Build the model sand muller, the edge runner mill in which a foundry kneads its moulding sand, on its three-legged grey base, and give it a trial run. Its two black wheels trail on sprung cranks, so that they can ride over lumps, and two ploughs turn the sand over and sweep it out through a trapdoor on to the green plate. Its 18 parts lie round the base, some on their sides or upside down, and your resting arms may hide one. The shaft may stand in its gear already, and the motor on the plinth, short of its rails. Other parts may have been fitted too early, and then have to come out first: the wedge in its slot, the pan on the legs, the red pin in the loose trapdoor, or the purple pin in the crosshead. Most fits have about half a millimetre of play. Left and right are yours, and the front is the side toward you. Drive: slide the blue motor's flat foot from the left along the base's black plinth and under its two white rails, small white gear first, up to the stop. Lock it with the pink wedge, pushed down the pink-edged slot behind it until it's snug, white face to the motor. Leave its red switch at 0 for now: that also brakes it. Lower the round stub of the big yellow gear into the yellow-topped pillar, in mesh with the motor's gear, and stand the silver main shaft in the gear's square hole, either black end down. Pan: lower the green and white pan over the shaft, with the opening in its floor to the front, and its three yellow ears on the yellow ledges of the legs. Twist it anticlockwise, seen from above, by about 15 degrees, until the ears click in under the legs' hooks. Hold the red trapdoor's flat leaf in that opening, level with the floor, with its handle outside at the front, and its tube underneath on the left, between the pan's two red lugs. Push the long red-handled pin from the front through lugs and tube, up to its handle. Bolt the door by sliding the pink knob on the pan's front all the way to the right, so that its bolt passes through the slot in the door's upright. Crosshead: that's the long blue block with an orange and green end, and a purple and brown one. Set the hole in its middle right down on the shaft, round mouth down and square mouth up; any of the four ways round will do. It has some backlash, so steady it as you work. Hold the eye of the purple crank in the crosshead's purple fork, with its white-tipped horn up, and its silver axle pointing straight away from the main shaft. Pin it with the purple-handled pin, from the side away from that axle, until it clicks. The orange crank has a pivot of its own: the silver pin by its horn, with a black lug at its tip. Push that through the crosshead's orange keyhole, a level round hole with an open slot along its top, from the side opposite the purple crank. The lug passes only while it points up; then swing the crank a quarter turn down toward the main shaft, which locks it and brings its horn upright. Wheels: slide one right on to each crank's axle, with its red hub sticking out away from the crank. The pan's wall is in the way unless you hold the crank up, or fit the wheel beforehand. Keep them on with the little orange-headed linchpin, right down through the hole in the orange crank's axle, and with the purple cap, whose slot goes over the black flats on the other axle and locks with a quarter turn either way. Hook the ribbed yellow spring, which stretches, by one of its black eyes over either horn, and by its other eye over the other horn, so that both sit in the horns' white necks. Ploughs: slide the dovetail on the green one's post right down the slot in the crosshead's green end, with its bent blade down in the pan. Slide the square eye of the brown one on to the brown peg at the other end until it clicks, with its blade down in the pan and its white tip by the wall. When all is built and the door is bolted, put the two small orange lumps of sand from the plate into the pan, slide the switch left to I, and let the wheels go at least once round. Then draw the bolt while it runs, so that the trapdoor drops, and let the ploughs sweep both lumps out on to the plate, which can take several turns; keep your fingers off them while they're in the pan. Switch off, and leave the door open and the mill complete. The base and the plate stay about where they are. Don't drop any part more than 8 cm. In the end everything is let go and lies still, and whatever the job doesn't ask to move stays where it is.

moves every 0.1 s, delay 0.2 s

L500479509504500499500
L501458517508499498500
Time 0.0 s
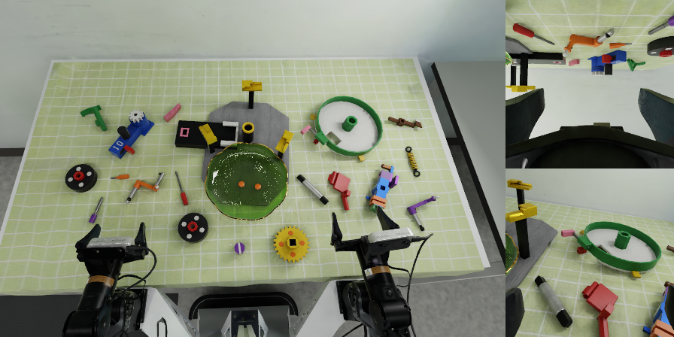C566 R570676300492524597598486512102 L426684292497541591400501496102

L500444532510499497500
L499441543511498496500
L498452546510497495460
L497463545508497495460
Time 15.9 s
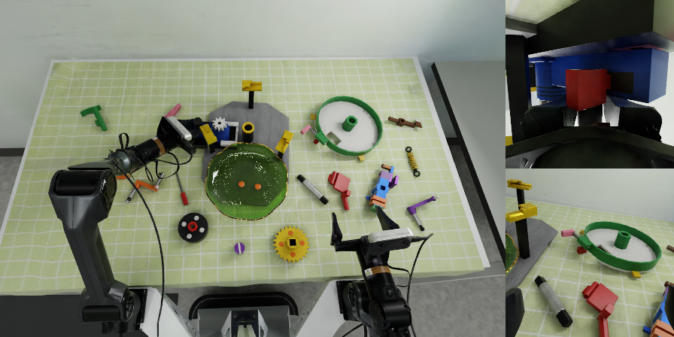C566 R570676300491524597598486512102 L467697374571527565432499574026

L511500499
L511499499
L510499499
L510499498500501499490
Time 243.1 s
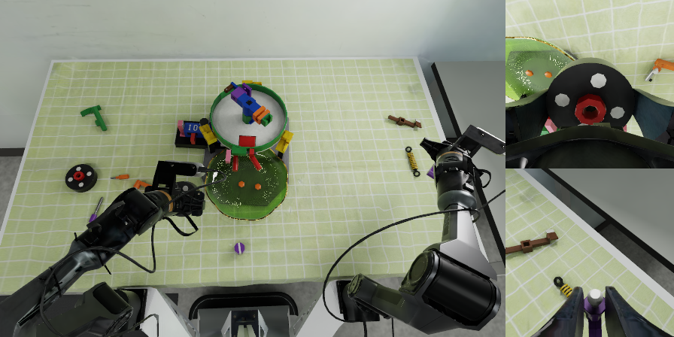C566 R633666340552561560578495438015 L465671307516590541402511514084

R473447517505481480490 L503432494521496484490
R473451514505482481490 L513445492515495481490
R474454512504484482490 L520456491511496480490
R478464510504487485490 L520466493507497482490
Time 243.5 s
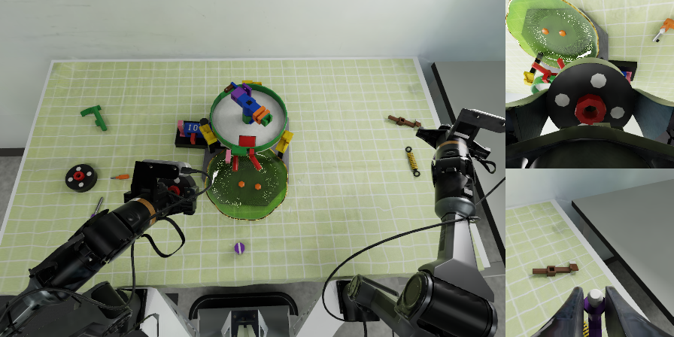C566 R625649346549548573587481454015 L466653305525575561403519516084

R478466508504488486490 L526473491504498482490
R477465507504488486490 L534476489502499481490
R478465505504489486490 L536478488501499480490
R475464504505488485490 L539482487500500481490
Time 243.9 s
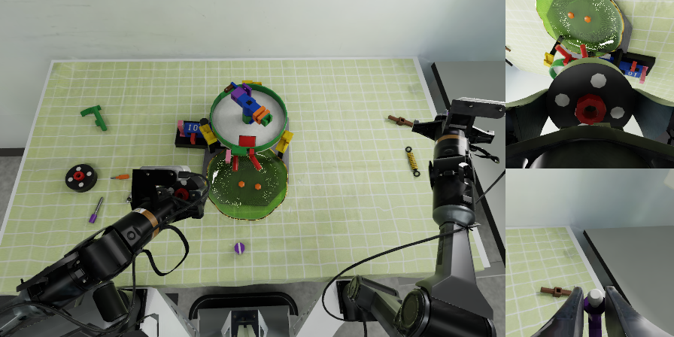C566 R618638348545537581589469466015 L474647302534568565407534514084

R473464504505487485490 L540485485499501482490
R475469504504488486490 L535487487499501484490
R473468503504488484490 L527492496500501488490
R470467501505488484490 L521496505501500492490
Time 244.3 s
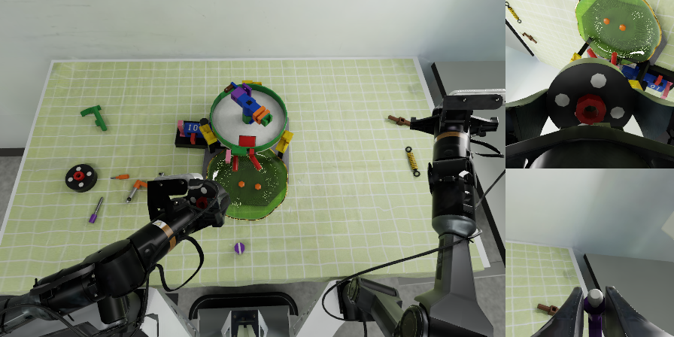C566 R611627348540527588586456475015 L486645297546562563415551512084

R475472501504490486490 L515498507502501496490
R473471500505489484490 L509496506502501497490
R469470499505488482490 L504493504502501498490
R476476499504490486490 L502491503502500498490
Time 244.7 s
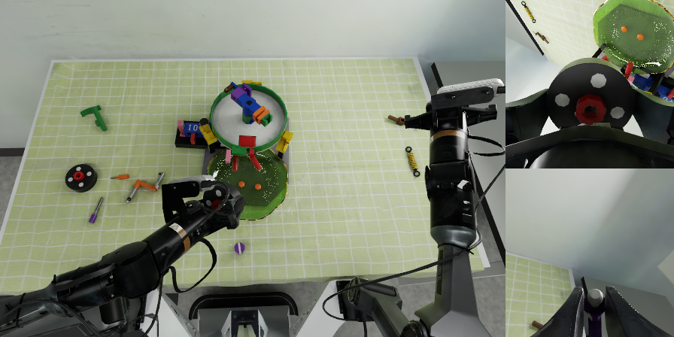C566 R603619348533518593581444482015 L493646296550560562418557511084

R473476498504489484490 L502491503
R469475497504488482490 L501491502
R463474496505486480490 L501491503503501498490
R460474495505486479490 L501491502502501498490
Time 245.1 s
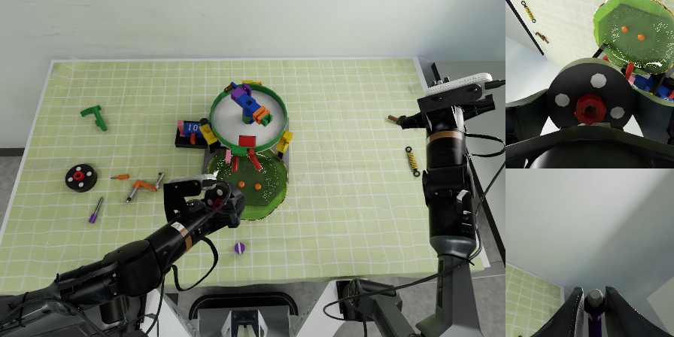C566 R596611347525510596572431488015 L493646297550560562418557511084

R460478495505486478490 L501492502
R461482494505486478490 L501493501
R461486495505486478490 L501496500
R460492495504486477490 L500498499
